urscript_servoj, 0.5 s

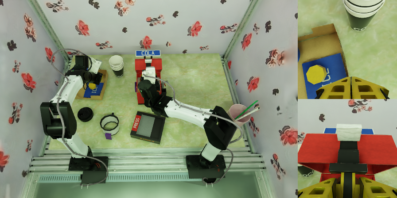R joints 52 95 67 10 49 12, 387 -15 268, 98 3 -21, 4 -100 3, 24. L joints 0 100 79 -33 12 16, 454 271 160, 56 -20 -81, -33 -94 0, 0. Camera -158 -15 985, 49 0 -87, -1 -100 -1
servoj([0.9048, 1.6625, 1.1652, 0.1800, 0.8555, 0.2074]) # right
rq_move(189) # right
servoj([0.0047, 1.7406, 1.3758, -0.5838, 0.2031, 0.2786]) # left
rq_move(255) # left

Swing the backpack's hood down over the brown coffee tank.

servoj([0.9837, 1.6616, 0.9779, 0.4048, 0.9675, 0.2264]) # right
rq_move(196) # right
servoj([-0.0961, 1.6673, 1.5486, -0.7886, 0.3154, 0.3831]) # left
